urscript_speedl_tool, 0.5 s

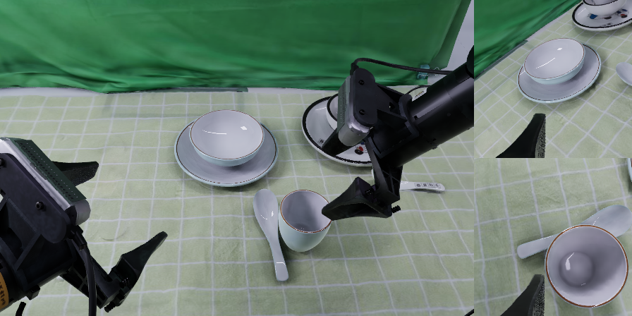R 134 373 329, -56 82 11, 15 -3 99, 98. L -109 331 244, 52 37 77, 73 29 -62, 99. Camera 508, 2 72 69, 100 -3 0

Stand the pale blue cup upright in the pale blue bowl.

speedl(in_tool([0.000, 0.002, 0.000, 0.00, 0.01, 0.01]), a=5) # right
rq_move(1) # right
speedl(in_tool([0.000, 0.000, 0.000, 0.00, 0.00, 0.00]), a=5) # left
rq_move(0) # left
